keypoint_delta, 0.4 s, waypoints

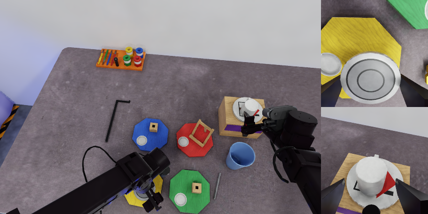R 317 611 337, -13 51 85, 99 -1 16, 70. L -62 729 115, 1 100 -1, 58 -2 -82, 74. Camera 782, -1 86 51, 100 1 0

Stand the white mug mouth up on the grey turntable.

R496517531504498503496498501 L500500500494500508506500492
